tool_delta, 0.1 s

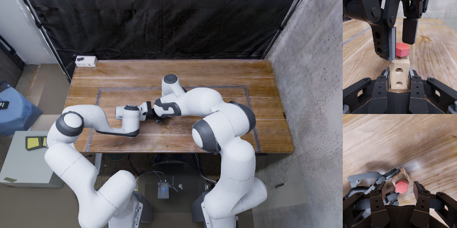R -15 1154 633, -3 100 2, 92 3 -39, 48. L -26 1215 632, 93 34 14, 16 -1 -99, 28. Camera 1246, 0 89 46, 100 0 0

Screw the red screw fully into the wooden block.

R499504499501501497459 L500500500500500500472
